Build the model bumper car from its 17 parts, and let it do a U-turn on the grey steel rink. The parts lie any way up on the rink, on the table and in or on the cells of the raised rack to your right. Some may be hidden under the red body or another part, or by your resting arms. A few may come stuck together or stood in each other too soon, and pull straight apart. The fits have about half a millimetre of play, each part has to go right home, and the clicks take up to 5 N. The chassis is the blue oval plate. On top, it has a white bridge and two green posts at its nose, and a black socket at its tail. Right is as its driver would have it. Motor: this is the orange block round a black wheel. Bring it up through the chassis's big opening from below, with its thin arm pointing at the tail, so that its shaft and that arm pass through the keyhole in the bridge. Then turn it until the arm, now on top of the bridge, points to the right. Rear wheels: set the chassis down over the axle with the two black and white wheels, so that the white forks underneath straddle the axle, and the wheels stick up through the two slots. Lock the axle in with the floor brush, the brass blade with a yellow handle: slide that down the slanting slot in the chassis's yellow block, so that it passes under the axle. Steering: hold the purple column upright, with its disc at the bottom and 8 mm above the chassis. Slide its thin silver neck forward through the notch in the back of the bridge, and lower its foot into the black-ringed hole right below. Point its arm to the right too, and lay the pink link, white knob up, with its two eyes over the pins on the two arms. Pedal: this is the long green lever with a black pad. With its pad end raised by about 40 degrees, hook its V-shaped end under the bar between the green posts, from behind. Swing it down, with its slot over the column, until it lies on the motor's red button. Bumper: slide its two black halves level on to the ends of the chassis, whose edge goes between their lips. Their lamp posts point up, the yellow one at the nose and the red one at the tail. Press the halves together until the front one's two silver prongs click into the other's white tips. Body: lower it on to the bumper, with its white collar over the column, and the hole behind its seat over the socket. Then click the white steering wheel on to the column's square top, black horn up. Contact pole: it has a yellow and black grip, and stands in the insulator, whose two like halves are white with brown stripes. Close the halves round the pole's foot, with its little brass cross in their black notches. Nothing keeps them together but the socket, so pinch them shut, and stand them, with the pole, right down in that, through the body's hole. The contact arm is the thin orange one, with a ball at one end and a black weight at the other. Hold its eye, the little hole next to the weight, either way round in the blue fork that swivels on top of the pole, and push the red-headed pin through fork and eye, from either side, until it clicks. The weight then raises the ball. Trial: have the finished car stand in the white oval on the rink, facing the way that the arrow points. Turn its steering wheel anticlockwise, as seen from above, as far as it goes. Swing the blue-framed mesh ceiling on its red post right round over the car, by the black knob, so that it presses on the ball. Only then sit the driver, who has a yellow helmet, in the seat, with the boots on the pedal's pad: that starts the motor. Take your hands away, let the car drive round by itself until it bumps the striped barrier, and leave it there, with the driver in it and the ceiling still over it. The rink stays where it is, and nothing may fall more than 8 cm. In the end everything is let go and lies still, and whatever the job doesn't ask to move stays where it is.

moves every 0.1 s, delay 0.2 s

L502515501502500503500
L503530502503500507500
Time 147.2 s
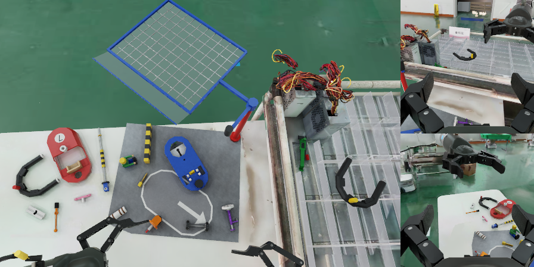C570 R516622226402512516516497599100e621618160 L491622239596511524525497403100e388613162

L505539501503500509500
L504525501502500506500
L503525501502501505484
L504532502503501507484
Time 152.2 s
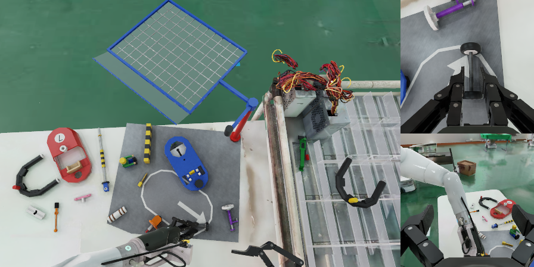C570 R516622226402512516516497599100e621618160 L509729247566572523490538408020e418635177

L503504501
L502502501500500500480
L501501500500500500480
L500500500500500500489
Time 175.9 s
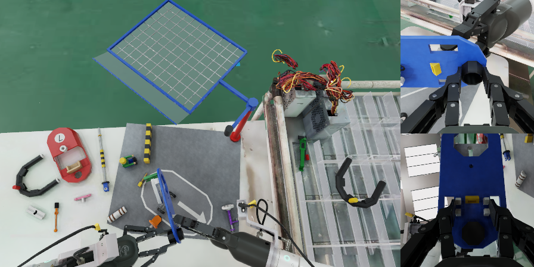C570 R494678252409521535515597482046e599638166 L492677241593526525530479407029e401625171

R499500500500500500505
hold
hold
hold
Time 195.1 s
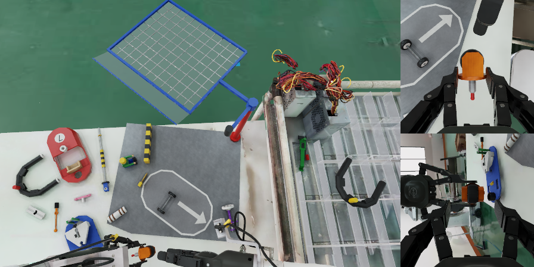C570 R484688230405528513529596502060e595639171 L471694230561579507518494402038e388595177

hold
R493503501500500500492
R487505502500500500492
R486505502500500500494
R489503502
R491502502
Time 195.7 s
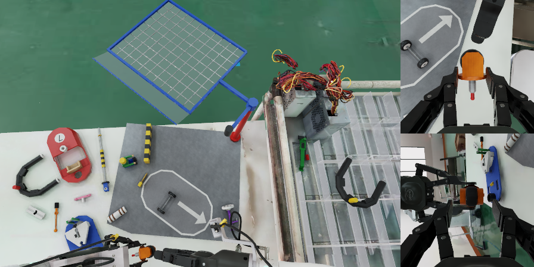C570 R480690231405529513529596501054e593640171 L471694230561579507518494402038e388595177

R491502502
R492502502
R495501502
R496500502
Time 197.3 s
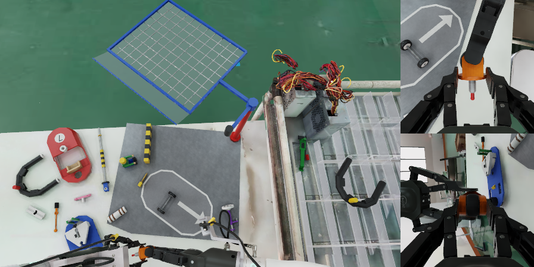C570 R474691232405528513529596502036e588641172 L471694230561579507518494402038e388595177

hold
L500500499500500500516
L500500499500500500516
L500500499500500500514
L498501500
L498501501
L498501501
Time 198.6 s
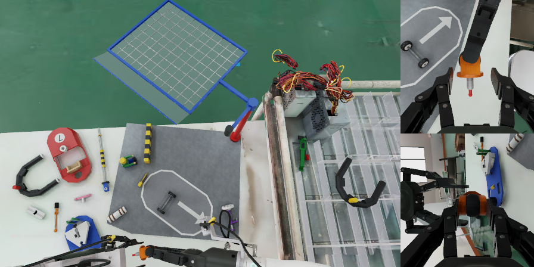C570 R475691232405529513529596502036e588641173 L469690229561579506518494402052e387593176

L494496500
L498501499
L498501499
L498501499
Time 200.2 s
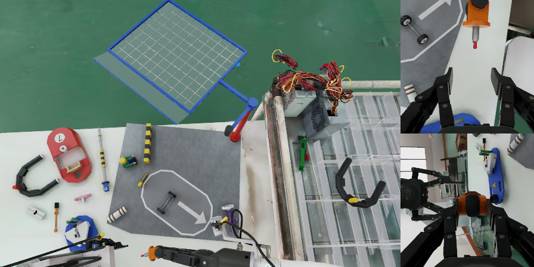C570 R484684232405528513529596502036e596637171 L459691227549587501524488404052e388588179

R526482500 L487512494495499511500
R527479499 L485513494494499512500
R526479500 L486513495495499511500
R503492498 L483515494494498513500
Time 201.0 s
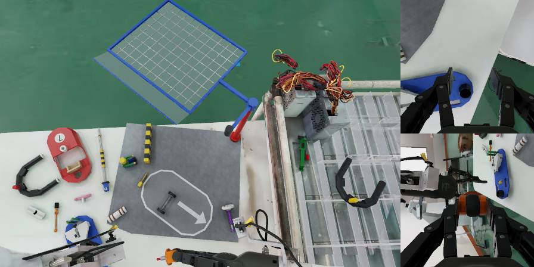C570 R491675231405528513529596502036e604634168 L445703221514598488538483409052e401585195

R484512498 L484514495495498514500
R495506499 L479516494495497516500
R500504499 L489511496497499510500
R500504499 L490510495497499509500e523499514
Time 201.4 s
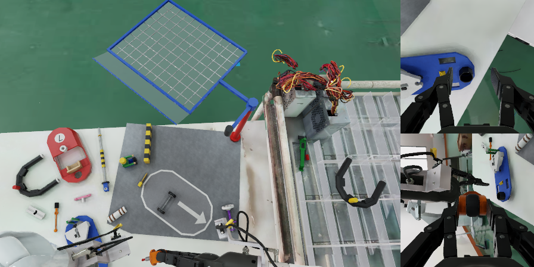C570 R484679230405528513528596502036e599637169 L437708219494598481546486412052e411586203

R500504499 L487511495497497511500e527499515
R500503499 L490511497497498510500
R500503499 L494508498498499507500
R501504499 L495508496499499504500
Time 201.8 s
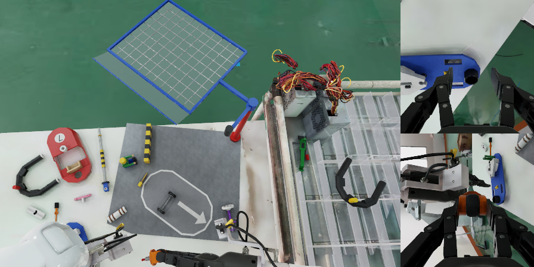C570 R484679230405528513528596502036e599637169 L432712217482596477550489414052e420587208

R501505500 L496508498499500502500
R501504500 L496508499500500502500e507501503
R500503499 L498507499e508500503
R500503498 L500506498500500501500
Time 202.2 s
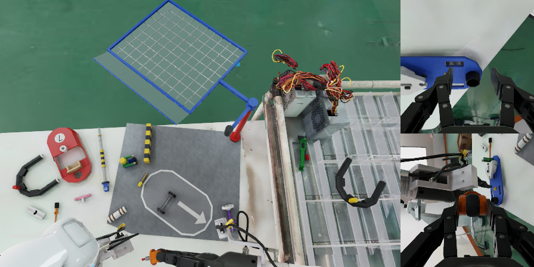C570 R484679231405528513528596502036e599637169 L430715216477594476551490415052e425590210

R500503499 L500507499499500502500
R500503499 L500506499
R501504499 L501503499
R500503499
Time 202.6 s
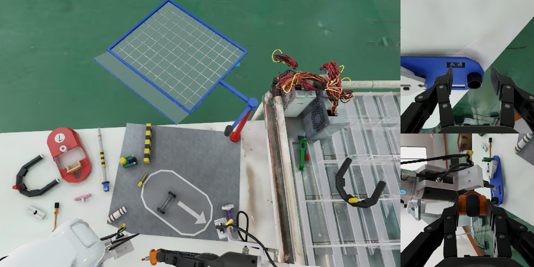C570 R484679231405528513528596502036e599637169 L429718215475594475552491415052e427590211

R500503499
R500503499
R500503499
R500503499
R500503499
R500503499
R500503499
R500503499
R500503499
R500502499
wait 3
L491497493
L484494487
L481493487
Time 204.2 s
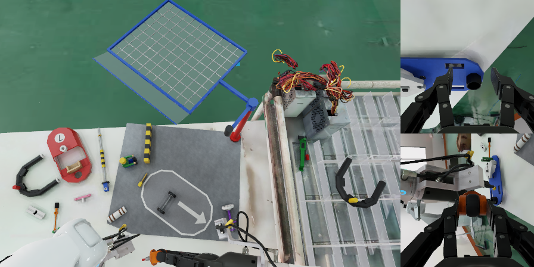C570 R484679230405528513529596502036e599637169 L429718214475594475551491414052e425590210

L485494491
L489496492
L492497494
L495500496500501500500
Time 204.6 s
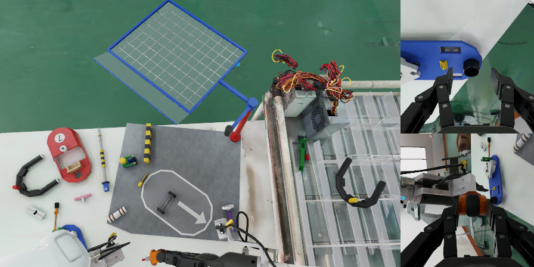C570 R484680230405528513529596502036e599637168 L422715209475593475551491415052e419588208

L495503498
L496505497
L495505495
L496505495
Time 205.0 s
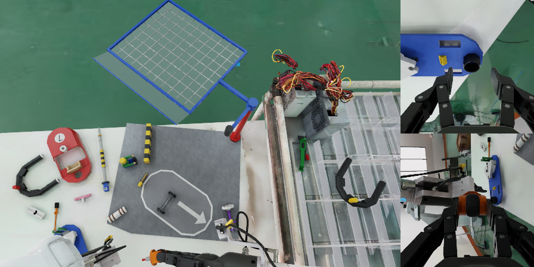C570 R484680230405528513529596502036e599637168 L420716208474593475550491414052e417588207

L496504497
L498502498
hold
hold
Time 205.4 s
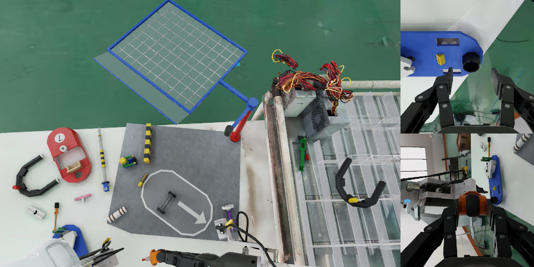C570 R484680230405528513529596502036e599637168 L419718207474593475550491414052e416589206

hold
L498508497500500499489
L496517495500499499489
L495519493500499499492
L495518495
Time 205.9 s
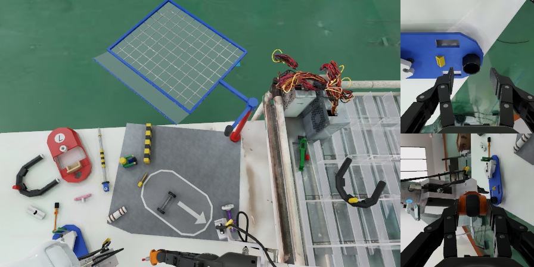C570 R484680230405528513529596502036e599637168 L418721206475594475551490414044e415590205

L496511497
L498506498
L499504500
L498504500
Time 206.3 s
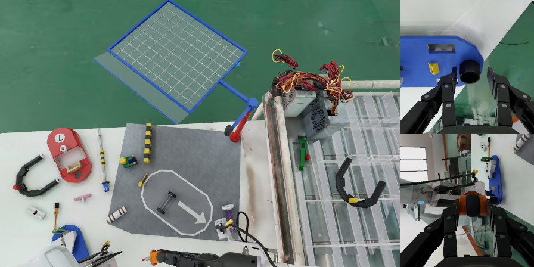C570 R484680230405528513529596502036e599637168 L417726204476594475551490414042e414594204

L499502500500500500460
L499501500500500500460
L500501500500500500470
L500501500500500500472
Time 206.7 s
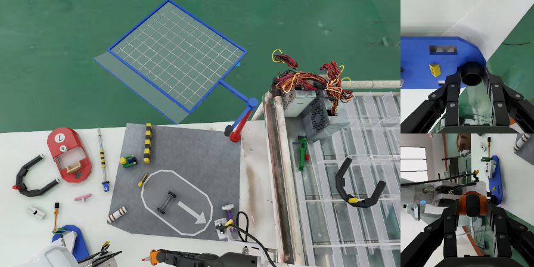C570 R484680230405528513529596502036e599637168 L416727204476594475551490414029e414594204

L500500500500500500472
L500500500500500500472
L500495500
L500490500
L499479501
L499472500
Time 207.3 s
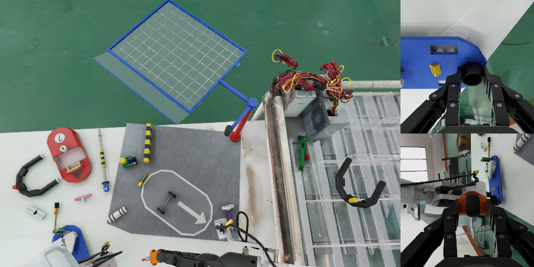C570 R484680230405528513529596502036e599637168 L416725204476594475550490414029e413592204

L500481501
L501493500
hold
hold
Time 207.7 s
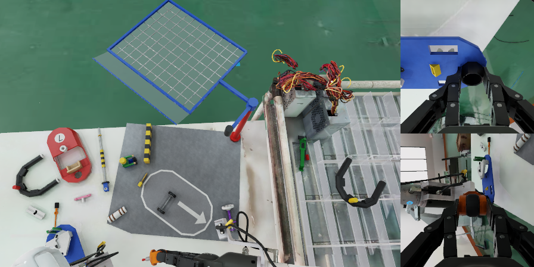C570 R484680230405528513529596502036e599637168 L416719204476594475550490414029e412588204

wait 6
L501485500499499496490
L503471500498499492490
L502463502499498490490
L502478501499498494490
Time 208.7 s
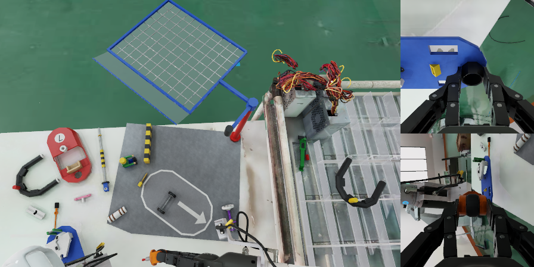C570 R484680230405528513529596502036e599637168 L417713204481595473549486414029e409585202

L504479501500499492490
L510472499501502487490
L507473501502500489490
L510474500502502488490e482481480
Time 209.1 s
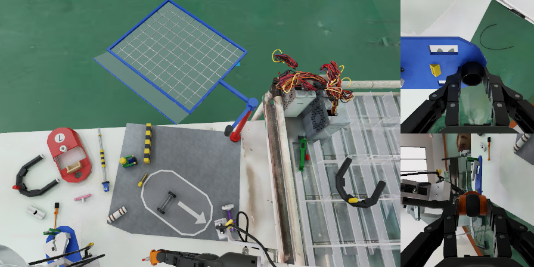C570 R484680230405528513529596502036e599637168 L419701204495596473546478414029e401578196

L515470500503504485490e482481477
L510478502503501489490
L511480501503503489490
L518475500504506486490
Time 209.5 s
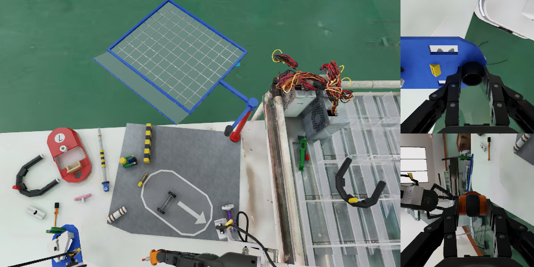C570 R484680230405528513529596502036e599637168 L424691204510596476539474412029e393571187

L521471502506506484490
L521474501507507484490
L521477502508507485490e488494476
L522478502508507485490e490494478
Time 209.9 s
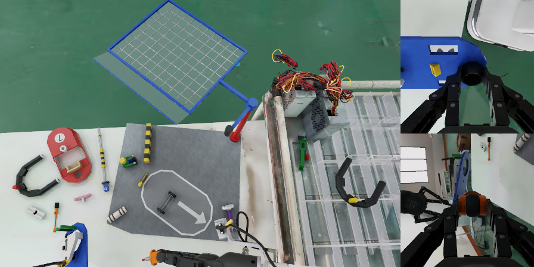C570 R484680230405528513529596502036e599637168 L432681203529594480522474406029e387570178

L523480502509507485490
L522481502509507486490
L522483501509507487490
L523485501509508486490
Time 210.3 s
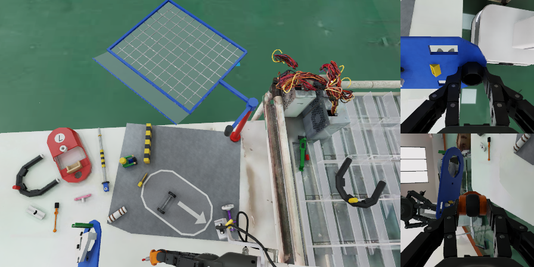C570 R484680230405528513529596502036e599637168 L441672204546588487505483402029e383570169

R513492501496501501490 L520489501509507488490
R525483502492502502490 L517491502507504490490
R532479505491502502490 L516492502507504491490
R531477505491502502490 L517493502508504491490
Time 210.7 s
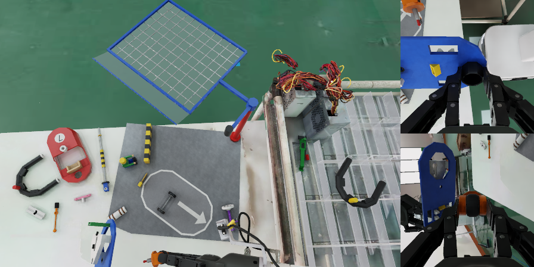C570 R488677230405528512528596495036e601635169 L449667203559580491492495400029e380572163

R530476505490502503490 L517494502508504491490
R528477505490502503490 L516495501507504491490
R527477506488502503490 L517496502509504490490
R528474506487502503490 L519497503511504489490
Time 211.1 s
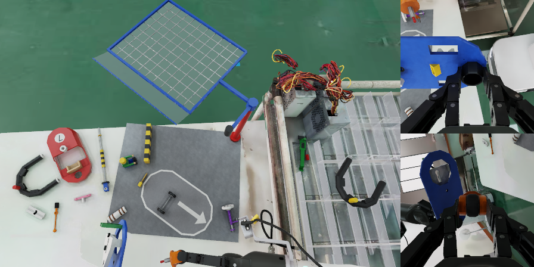C570 R500669231404526511524595480036e607629171 L456665203569573494484507401029e379575160

R519481504491501502490 L513498502507502492490
R514484504490501503490 L516499501507502492490
R514483504485502503490e504483514 L520500503511503489490
R508483505483502504490e501483515 L523504501513502488490
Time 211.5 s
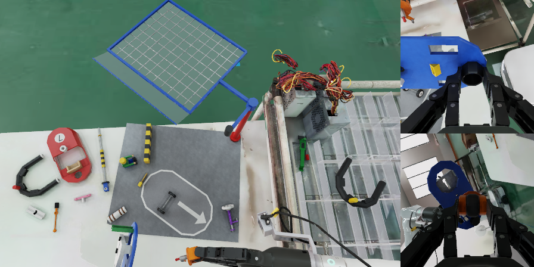C570 R508662233403524509519591463036e609624175 L462664203577563499480523405029e378578157

R503487506483502504490 L522508503513500488490
R489497504483502504490 L520513502513497488490
R479501503483502504490 L520517502513495489490
R472510501485501503490 L516523501511492492490
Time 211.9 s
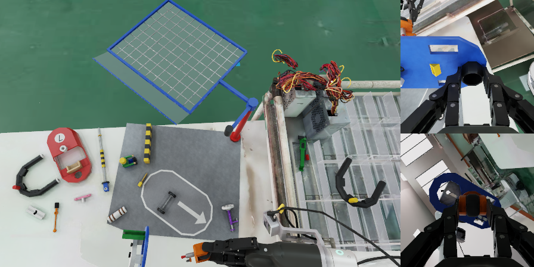C570 R509658235402521507513579441036e606620181 L472667204588547509484547413029e378584154

R471514500488501502490 L513524502509491494490
R474512499491500502490 L511522499507492495490
R483506499496500501490 L508519500504493497490
R489501498 L503519501502494499490
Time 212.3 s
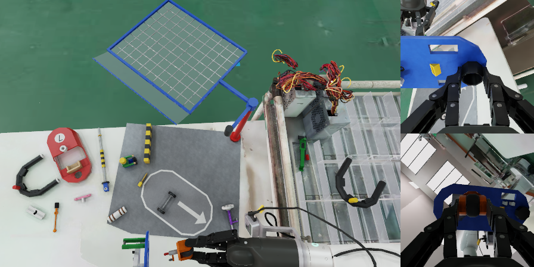C570 R499663236402518505509567427036e601623184 L477675204590537525497561421029e378592151

R494499499 L502515501502495500490
R497499501499501501490e503496501 L502512501502496500490
R497498502e503495502 L503510500501497499490
R498499503 L503509500501497499490
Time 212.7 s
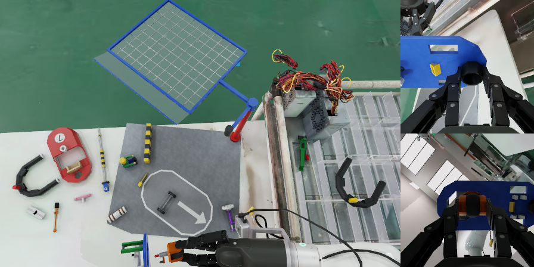C570 R495663234402518504509567426036e600625184 L477682204588535533503564423029e379597149

R498498503 L502508500
R498499501 L502507500501498500490
R498499500 L502507501502497500490
L502506500
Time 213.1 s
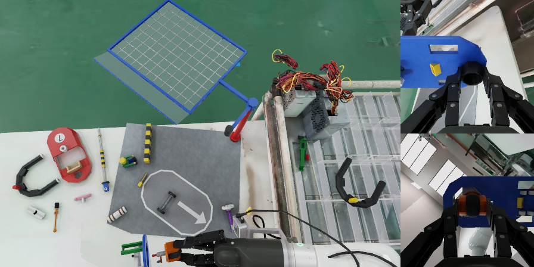C570 R494663235402517504509566426036e600624184 L478685204587535536505566425029e380600148

L502503500
hold
hold
hold
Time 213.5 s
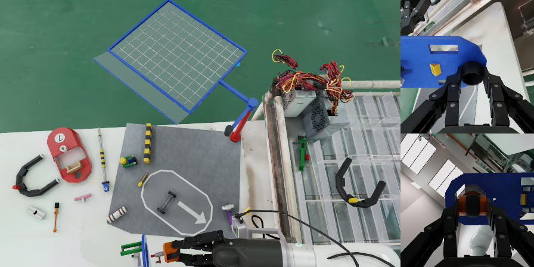C570 R493663235402517504509566426036e600624184 L478687204586534538507566425029e380602147

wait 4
R493500500
R488499499
R490499498
R493500499
R493500500
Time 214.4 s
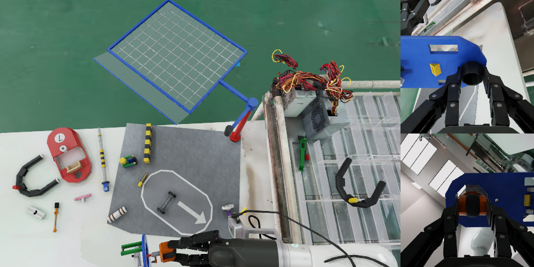C570 R490662234402517504508566426036e600625183 L478687204586534538507566425029e381602147

R492500499
R495501498
R495501498
R493501498
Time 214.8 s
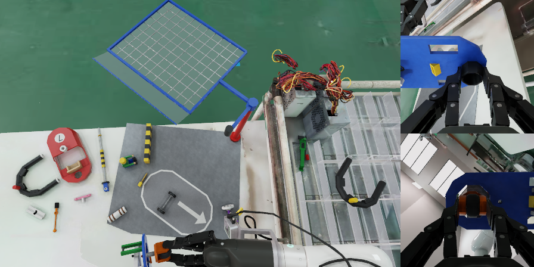C570 R487662235402517505508566426036e600625183 L478687204586534538507566425029e381602147

R494501498
R496502498
R499501499
hold
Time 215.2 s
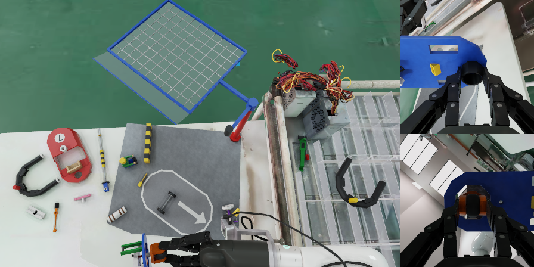C570 R485662234402517505508566426036e600626182 L478687204586534538507566425029e381602147

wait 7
R497500499
R494500498
R493499498
R493500498
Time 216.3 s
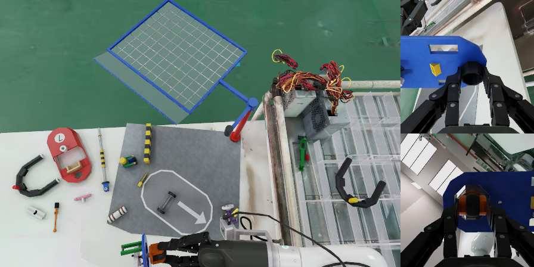C570 R484662234402517504508566426036e600626182 L478687204586534538507566425029e381602147

R493500498
R493500498
R493500498
R493500498
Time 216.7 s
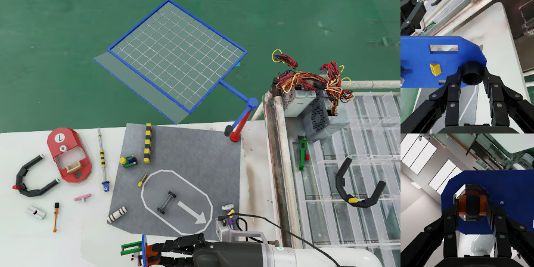C570 R481662233402517504508566426036e600626181 L478687204586534538507566425029e381602147

R493500498
R493500498
R495500499
R498501499
